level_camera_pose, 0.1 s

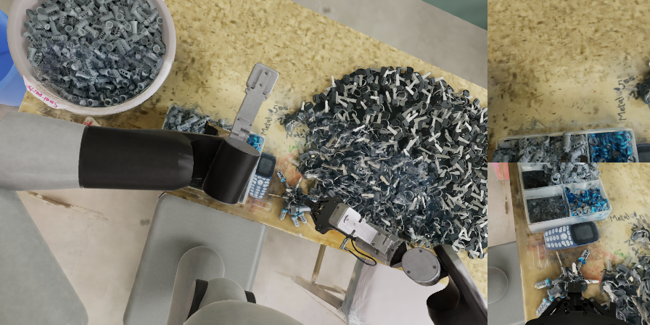R 295 706 -65, -53 75 40, 53 -8 85, 0. L 94 695 97, 10 93 36, 93 4 -36, 17. Camera 804, 19 98 4, 98 -19 0
R574676234447575540553492585000 L524674274510593536593504464017

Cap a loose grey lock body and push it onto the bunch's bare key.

R573678233446575539551492585000 L524674274509593535593505463017
